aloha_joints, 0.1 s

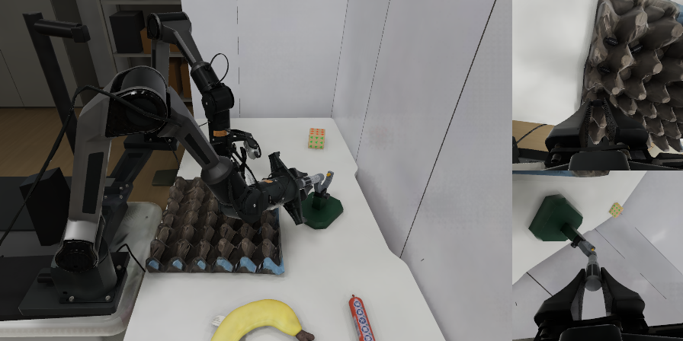R joints 10 110 -45 -44 -51 -115, 419 -98 149, 66 69 -30, -34 63 70, 24. L joints -49 108 -64 3 51 -64, 216 54 73, -1 1 -100, 20 -98 -2, 21. Camera 285 -711 598, 3 83 -56, 100 -3 0
[-0.858, 1.878, -1.117, 0.051, 0.888, -1.113, 0.21, 0.176, 1.925, -0.780, -0.775, -0.894, -2.002, 0.24]

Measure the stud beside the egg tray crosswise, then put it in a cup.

[-0.883, 1.869, -1.101, 0.062, 0.869, -1.141, 0.10, 0.176, 1.925, -0.780, -0.775, -0.894, -2.002, 0.17]
